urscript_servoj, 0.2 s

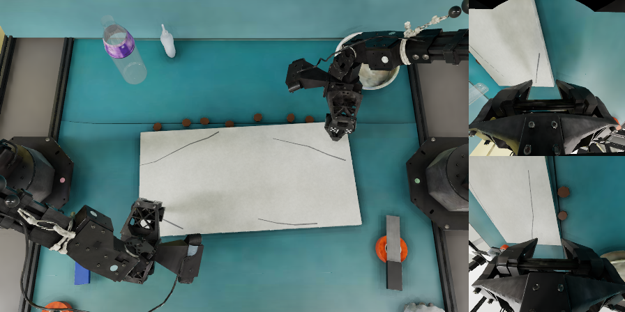R joints -37 10 35 17 60 -39, 132 -217 43, -33 -3 -94, 93 -18 -32, 60. L joints -30 12 33 18 57 -30, -100 186 36, 32 3 -95, -93 19 -31, 60. Camera -172 3 792, 29 1 -96, 0 -100 -1
servoj([-0.6541, 0.1716, 0.6060, 0.2919, 1.0529, -0.6780]) # right
rq_move(5) # right
servoj([-0.5187, 0.2035, 0.5823, 0.3196, 0.9945, -0.5312]) # left
rq_move(3) # left

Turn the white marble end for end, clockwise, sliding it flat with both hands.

servoj([-0.6648, 0.1862, 0.6158, 0.3083, 1.0207, -0.6930]) # right
rq_move(0) # right
servoj([-0.5065, 0.2105, 0.5859, 0.3270, 0.9778, -0.5447]) # left
rq_move(0) # left
